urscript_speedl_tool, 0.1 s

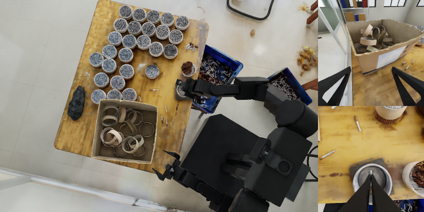R 136 1378 321, -47 87 14, 29 0 96, 3. L 5 1276 -66, -79 37 49, 53 1 85, 99. Camera 1413, 0 99 16, 100 0 0

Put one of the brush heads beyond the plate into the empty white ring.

speedl(in_tool([0.000, 0.000, 0.000, 0.07, 0.05, -0.08]), a=5) # right
rq_move(203) # right
speedl(in_tool([0.000, 0.000, 0.000, 0.00, 0.00, 0.00]), a=5) # left
rq_move(2) # left
